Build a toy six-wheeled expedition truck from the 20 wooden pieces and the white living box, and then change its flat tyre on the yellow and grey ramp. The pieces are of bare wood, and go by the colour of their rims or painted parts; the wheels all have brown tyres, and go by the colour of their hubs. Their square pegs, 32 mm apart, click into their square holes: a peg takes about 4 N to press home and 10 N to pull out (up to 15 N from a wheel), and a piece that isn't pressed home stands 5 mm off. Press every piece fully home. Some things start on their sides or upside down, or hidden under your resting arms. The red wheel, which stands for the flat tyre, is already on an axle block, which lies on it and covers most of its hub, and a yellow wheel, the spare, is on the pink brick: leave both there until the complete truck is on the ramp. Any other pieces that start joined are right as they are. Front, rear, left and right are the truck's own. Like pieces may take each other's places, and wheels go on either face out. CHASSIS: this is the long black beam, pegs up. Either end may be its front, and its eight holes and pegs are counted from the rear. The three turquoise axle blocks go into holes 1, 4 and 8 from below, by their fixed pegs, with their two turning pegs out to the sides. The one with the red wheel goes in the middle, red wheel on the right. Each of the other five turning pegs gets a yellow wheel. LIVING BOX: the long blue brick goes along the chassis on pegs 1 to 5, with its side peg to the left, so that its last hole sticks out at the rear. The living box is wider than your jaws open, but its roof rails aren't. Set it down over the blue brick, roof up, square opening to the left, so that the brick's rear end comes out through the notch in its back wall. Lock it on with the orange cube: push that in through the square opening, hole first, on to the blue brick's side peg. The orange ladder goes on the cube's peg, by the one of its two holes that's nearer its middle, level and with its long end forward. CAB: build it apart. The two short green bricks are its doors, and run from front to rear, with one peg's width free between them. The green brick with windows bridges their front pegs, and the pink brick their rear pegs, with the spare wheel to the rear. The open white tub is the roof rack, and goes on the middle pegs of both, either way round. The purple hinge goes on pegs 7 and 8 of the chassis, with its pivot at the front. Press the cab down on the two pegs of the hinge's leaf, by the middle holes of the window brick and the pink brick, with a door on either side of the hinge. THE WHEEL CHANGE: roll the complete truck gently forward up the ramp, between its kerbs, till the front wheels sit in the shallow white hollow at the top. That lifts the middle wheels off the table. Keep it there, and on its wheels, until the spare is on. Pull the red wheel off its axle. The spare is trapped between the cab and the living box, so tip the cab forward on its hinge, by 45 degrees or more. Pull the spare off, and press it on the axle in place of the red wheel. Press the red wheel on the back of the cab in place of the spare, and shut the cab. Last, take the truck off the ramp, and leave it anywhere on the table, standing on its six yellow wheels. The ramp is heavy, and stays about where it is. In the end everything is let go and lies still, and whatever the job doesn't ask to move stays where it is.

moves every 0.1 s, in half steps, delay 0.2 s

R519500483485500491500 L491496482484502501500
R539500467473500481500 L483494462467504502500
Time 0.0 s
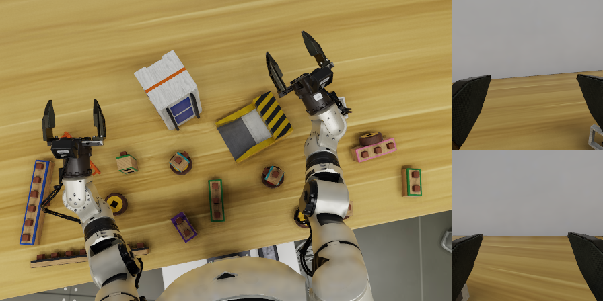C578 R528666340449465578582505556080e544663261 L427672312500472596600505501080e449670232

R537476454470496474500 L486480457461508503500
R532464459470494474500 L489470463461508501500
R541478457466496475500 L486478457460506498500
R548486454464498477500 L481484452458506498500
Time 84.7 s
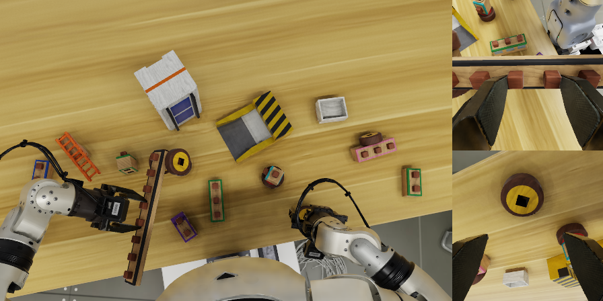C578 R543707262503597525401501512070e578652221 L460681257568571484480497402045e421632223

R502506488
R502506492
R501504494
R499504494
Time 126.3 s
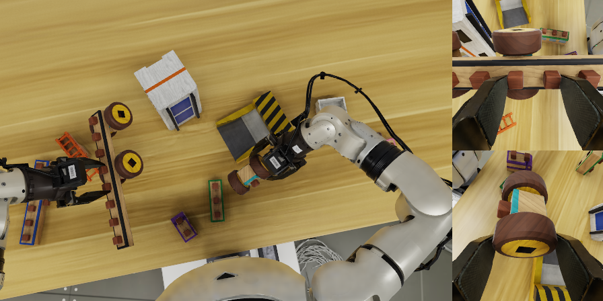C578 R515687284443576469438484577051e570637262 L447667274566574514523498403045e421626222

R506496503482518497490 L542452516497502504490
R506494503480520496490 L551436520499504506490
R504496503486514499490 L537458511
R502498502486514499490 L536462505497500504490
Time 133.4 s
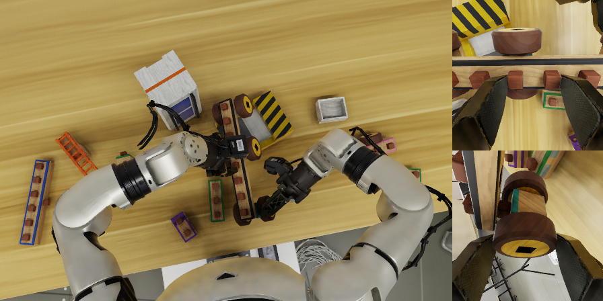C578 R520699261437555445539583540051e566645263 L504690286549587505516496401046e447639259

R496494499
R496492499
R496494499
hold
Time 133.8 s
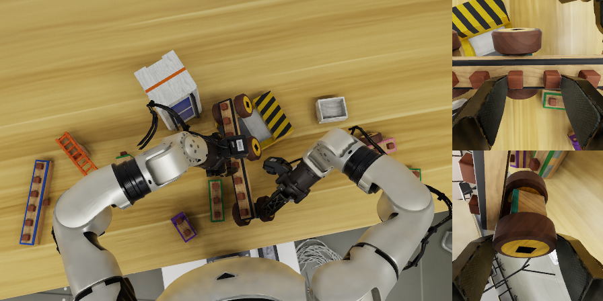C578 R520698261437555445539583540051e566644263 L504690287549587505516496401046e447639259

hold
hold
hold
hold
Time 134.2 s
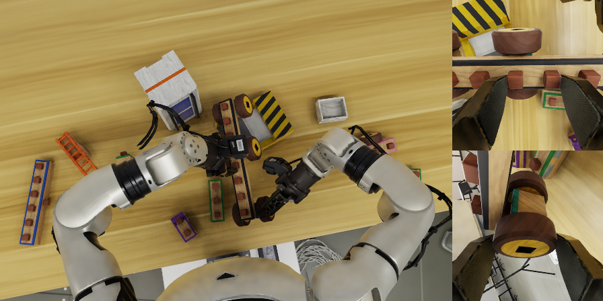C578 R520698261438556445539583540051e566644263 L504690286549587505516496401046e447639259

R496494499
R496490499
R484480499499500506490 L502504492498502500490
R476472497496500511490 L502508488
R470468498495500515490 L503510484496502499490
R471472501497500516490 L502510488
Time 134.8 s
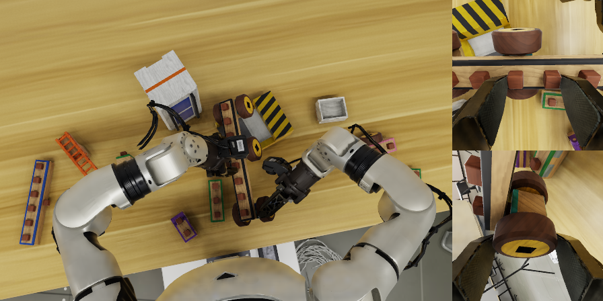C578 R519697261439557445541582540051e567644263 L504690286550587504515496401046e447639259

R471474503499500516490 L502510490
R471474503499498516490 L502512490
R473476501499498516490 L502512490
R473476501499500516490 L502512490
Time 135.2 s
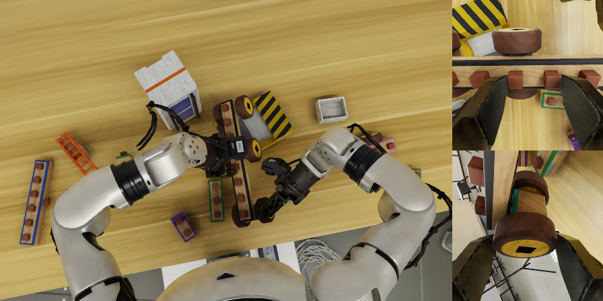C578 R519697260439557445541582540051e566643263 L504690286550587504515496401046e447639258

R479482502499500514490 L501510494
R485488503500500512490 L502508498
R491494504498500508490 L502506500500498502490
R499502504502500502490 L504506501
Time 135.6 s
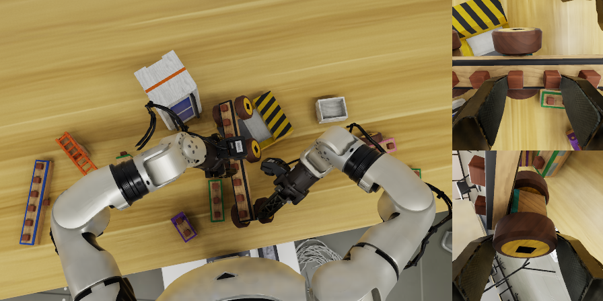C578 R518696260438556445539583540051e566643263 L504690286550587503515495401046e446639258

R506508503 L504506501
R510510502501500496490 L504504501
R510512500 L502504500500500500490
R509510498 L504504499
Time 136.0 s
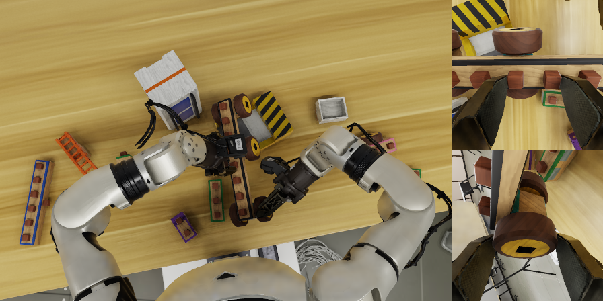C578 R518696261437555445538583540051e566643263 L503689287549587504516496401046e447639259

R509510498 L504504499
R509510498 L504504499
R509510498 L504504499
R509510498 L502504498
R506508499
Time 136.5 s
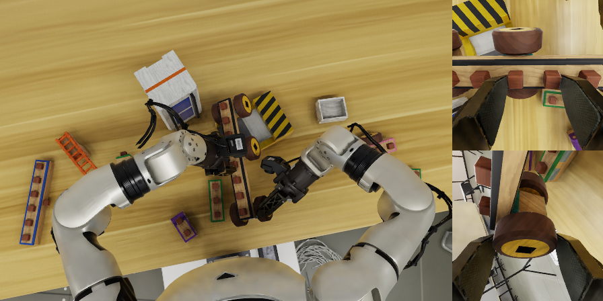C578 R518696261437555445538583540051e566643263 L504690287549587504516496401046e447639259

R506508499
R506506499
R504506499
R504504499
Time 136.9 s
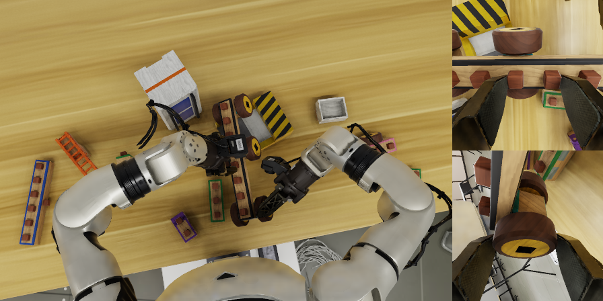C578 R519696261437555445539583540051e566644263 L504690287549587505516496401046e447639259

R504504501
R504504501
R504504501
R502502500
R502502500
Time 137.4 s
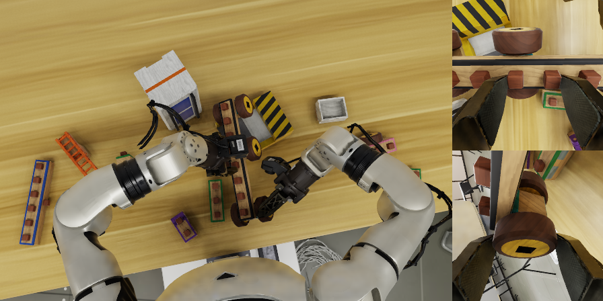C578 R519697261437555445539583540051e566644263 L504690287549587504516496401046e447639259

hold
R502502500502500498514
R502502498500500498513
R502500500500500500510
hold
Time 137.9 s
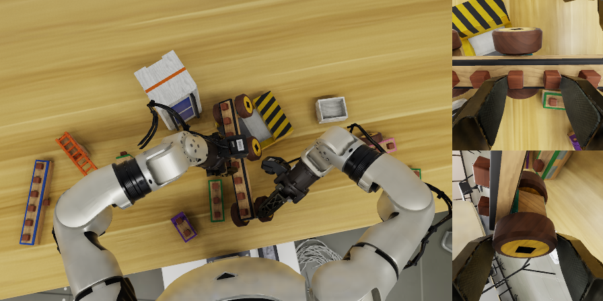C578 R519697261438556445539583540057e566644263 L504690287549587505516496401046e447639259

hold
hold
hold
hold
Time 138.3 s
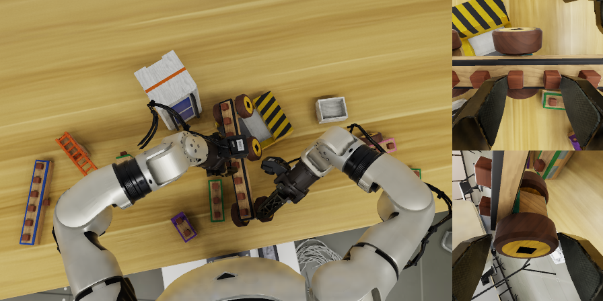C578 R519697261438556445539583540062e566644263 L504690287549587504516496401046e447639259

hold
hold
R517490507
R534478513
R558478503500502500500
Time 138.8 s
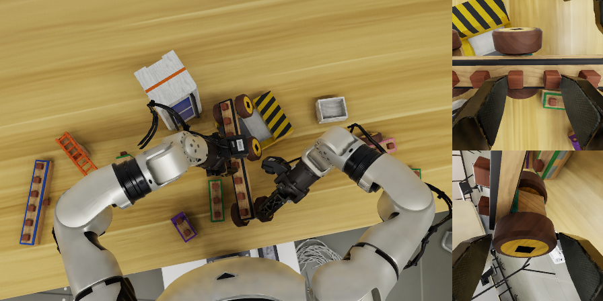C578 R519696261437555445539583539062e567642263 L504690287549587504516496401046e447639259

R568482487
R555490480
R549494469
R555496458
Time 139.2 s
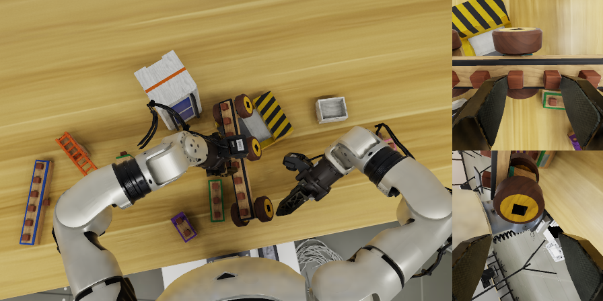C578 R529693262436556447540583539062e572638260 L504690287549587504516496401046e447639259

R563496449500496498500
R537498466 L485474495503508505490
R512500482 L468450488505518507490
R501502494 L459436480504524509490
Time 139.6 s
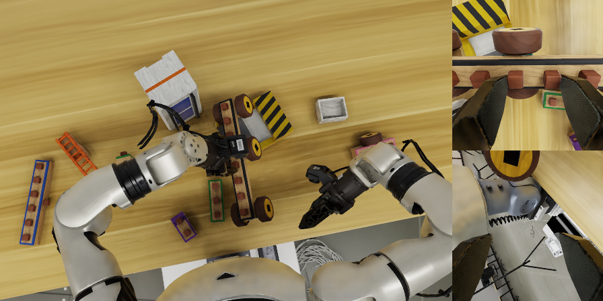C578 R540692256437556447540582540062e577633254 L504689287549587504515496401046e447638259

R501502494 L461440472502528509490
R501502494 L457444471502530511490
R501502494 L456452475504528511490
R501502496 L452456474504530511490
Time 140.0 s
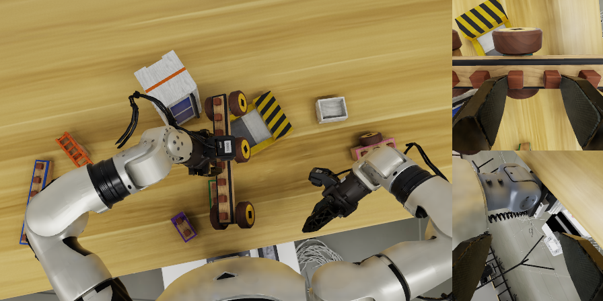C578 R540691255437556446539583540062e577632253 L496678284545589501502501400046e441629257

L448458472504532513490
L457470480504526511490
L452476476504530511490
L442476475506534513490
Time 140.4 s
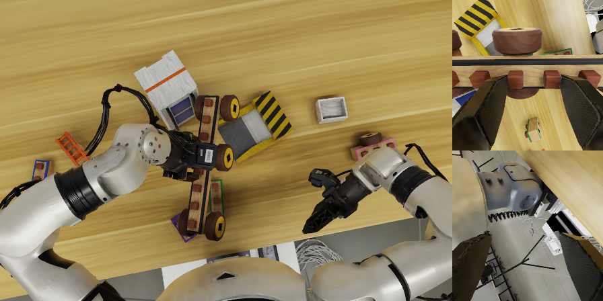C578 R540692254437556446539583540062e577632253 L487668280539592497484504401046e435621251

L428480474507538516490
L430488472507540518490
L428504472507540518490
L430514472507542518490
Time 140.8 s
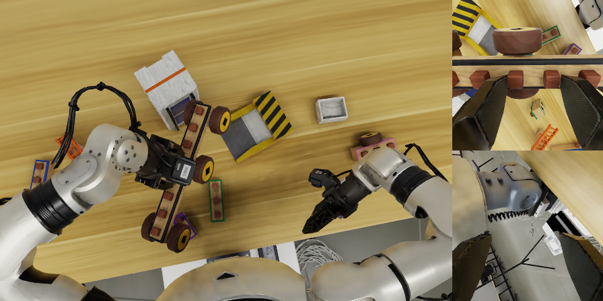C578 R540692254437556446539583540062e577632253 L475663274529595493461505408046e430617244

L428528472507542516490
L428538470505540517490
L452530483504526511490
L456536483502524511490
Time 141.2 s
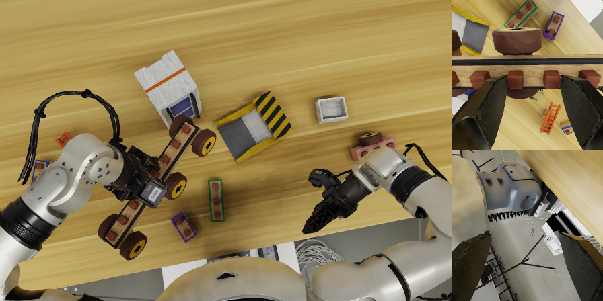C578 R540692254437556446539583540062e577632253 L462666269518598493438505421046e426618237

L451548480502526511490
L450546482502522511490
L454550483504522509490
L452558483504522509490
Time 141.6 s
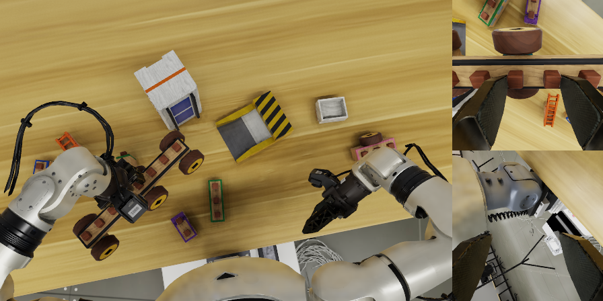C578 R540692254437556446539583540062e577632253 L454673266510599493426503433046e424620233

L449564478502522511490
L453566481502524511490
L453570481502522511490
L453570481502520511490
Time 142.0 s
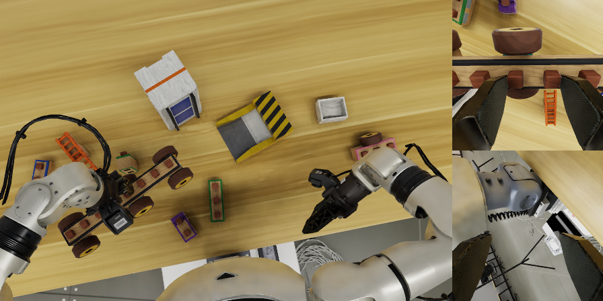C578 R540692254437556446539583540062e577632253 L447681264505600495418501443046e423622230

L466550485501514506490
L472544486501510504490
L476542485499508504490
L477542483499508506490
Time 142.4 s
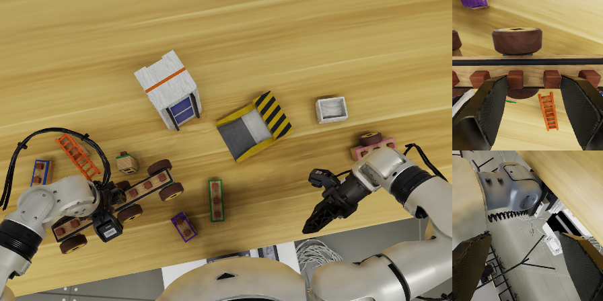C578 R540692254437556446539583540062e577632253 L441690262500600498411499454046e422625230

L480536486499506504490
L482530488497504504490
L484526487497502504490
L486524487497502504490
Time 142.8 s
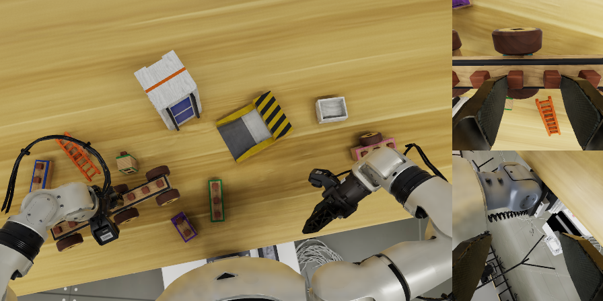C578 R540692254437556446539583540062e577632253 L438696262497600500409497459046e422627229

L487524485
L486524487498502502490
L486524487
L490518488
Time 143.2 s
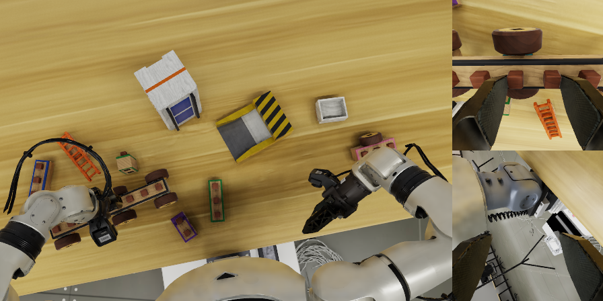C578 R540692254437556446539583540062e577632253 L437699261496600501408497462046e422628230

L492512486
L494510487
L494510487
L494510487494498501490
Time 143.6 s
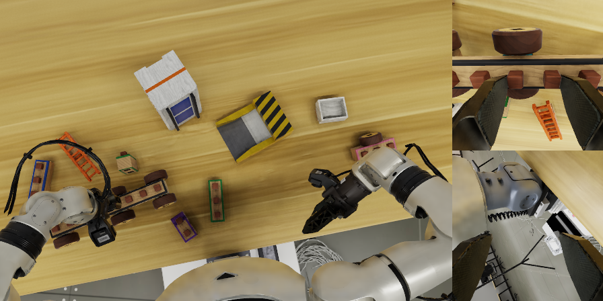C578 R540692254437556446539583540062e577632253 L436700261496600502407497463045e422628230

L494508487
L496506491
L497504493
L499502496
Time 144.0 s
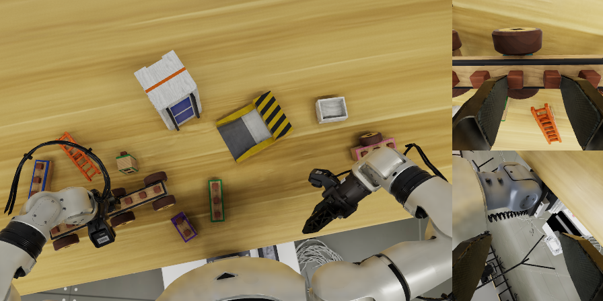C578 R540692254437556446539583540062e577632253 L435701260495600500407496463045e422629230

hold
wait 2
L502510502
L502520502502498498490
L502524502
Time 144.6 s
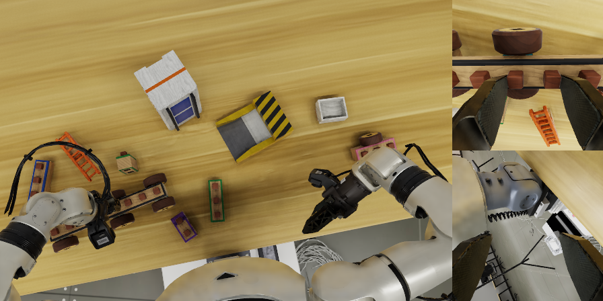C578 R540692254437556446539583540062e577632253 L435701259495600499407495463045e422629230

L499520504504500499490
L501516504
L499516504
L499516504
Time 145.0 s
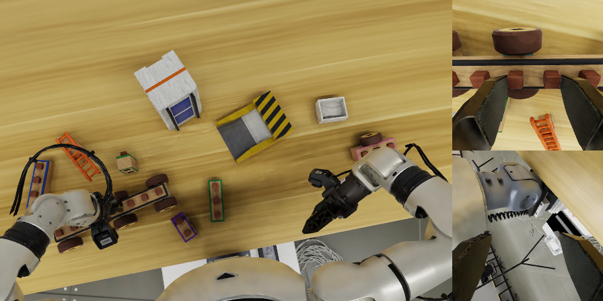C578 R540692254437556446539583540062e577632253 L436705259497600499408497461045e422631230

L498516502
L498512502
L500506502
hold
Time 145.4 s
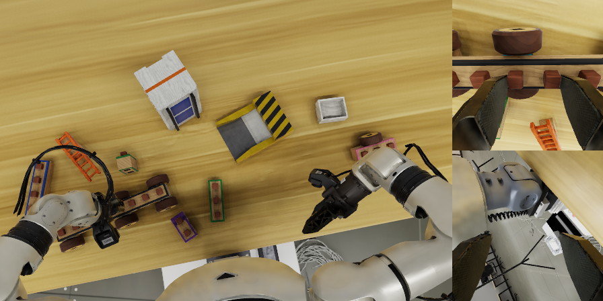C578 R540692254437556446539583540062e577632253 L436708259497600500408498461045e423632231

hold
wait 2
L498502502500500500514
L498502500500500500513
L498502500500500500511
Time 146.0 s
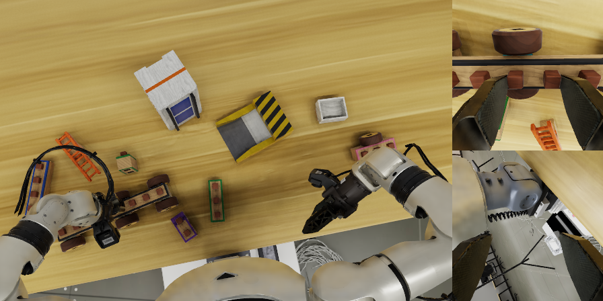C578 R540692254437556446539583540062e577632253 L436708260498600500408498462046e423632231

hold
hold
hold
hold
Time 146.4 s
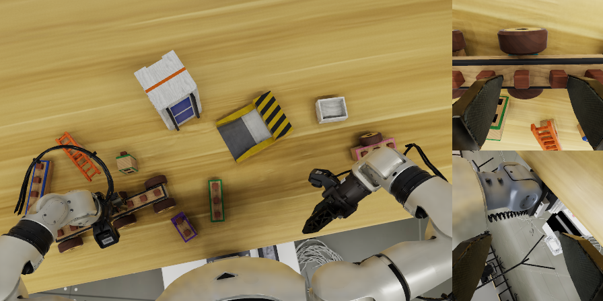C578 R540692254437556446539583540062e577632253 L436708260498600500407498462057e423632231

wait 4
L498480500
L498458500
L528452493495496495500
L560460483488494490500
L581484479482492486500
L585502480480490486500
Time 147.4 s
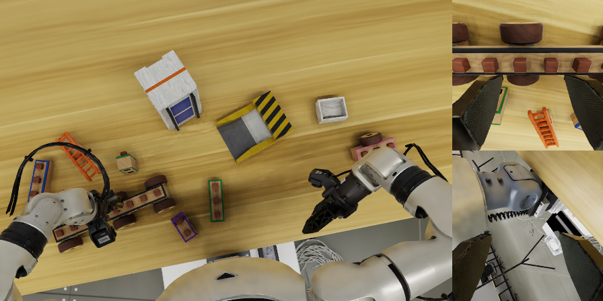C578 R540692254437556446539583540062e577632253 L436702260497600499408497460057e422630231

L586514478478488486500
L555510480484490489500
L555510480484490489500
L565514480482490488500
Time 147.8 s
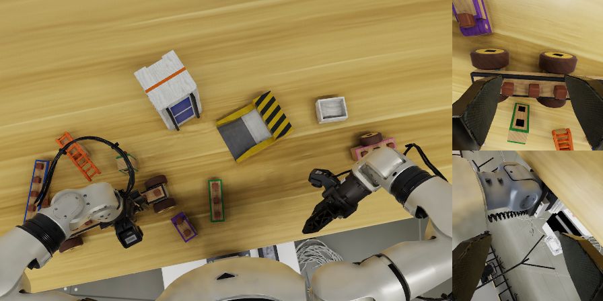C578 R540692254437556446539583540062e577632253 L451703257505599488411499454057e424633235

L578516476480490488500
L555510480485492491500
L546506482487492493500
L542506484487494493500
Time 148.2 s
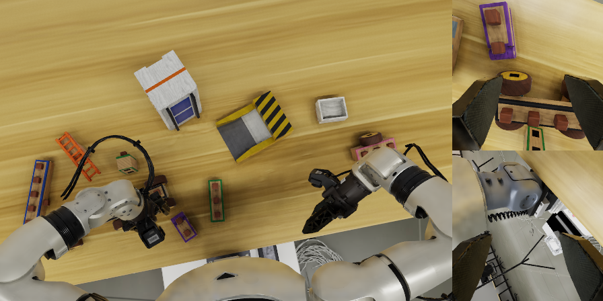C578 R540692254437556446539583540062e577632253 L461705255511598481413500450057e426637239

L544506484487496491500
L533506486489496494500e509524504
L527504489491496494500e508520502
L525500497495496495500
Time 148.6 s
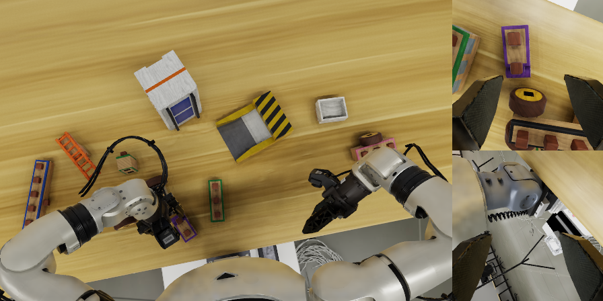C578 R540692254437556446539583540062e577632253 L468707253514596475415499447057e429640242

L523498498497498495500
L522498494495498495500
L520498492495498495500
L522498492495498495500
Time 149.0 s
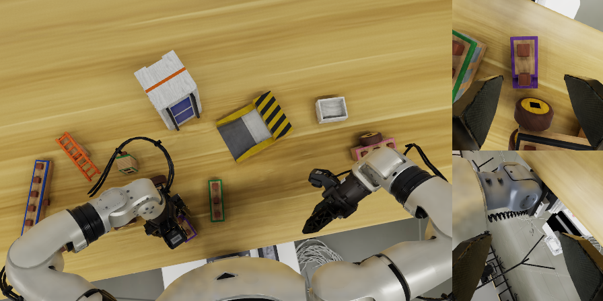C578 R540692254437556446539583540062e577632253 L471708252516595473416499445057e430643242

L518498493495500495500
L511496494
L507496495
L507496495
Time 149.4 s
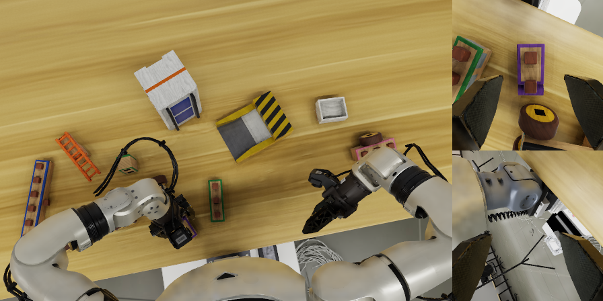C578 R540692254437556446539583540062e577632253 L473709252518594471417498444057e431644243

L507496495
L507494495
L505496495
L505496497
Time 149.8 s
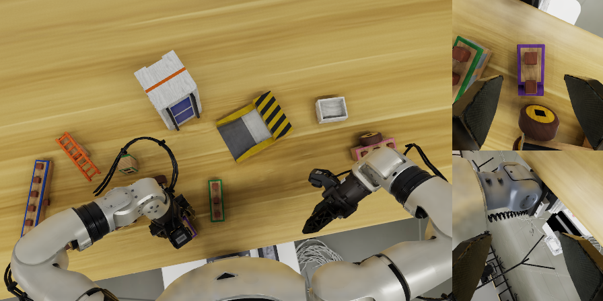C578 R540692254437556446539583540062e577632253 L474709252518594470417499444057e431644243

hold
hold
hold
hold
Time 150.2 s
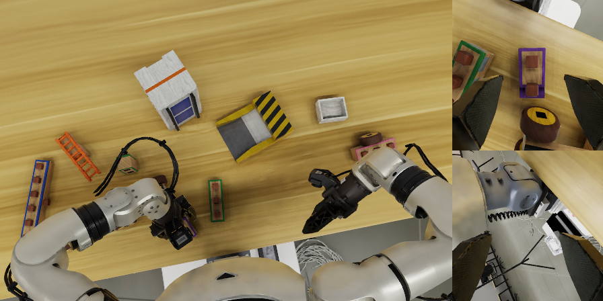C578 R540692254437556446539583540062e577632253 L474708251519593470417499445057e431645243

L500522498500500500492
L503540496500500502492
L498544498
L496538501
L494534501
L496532501
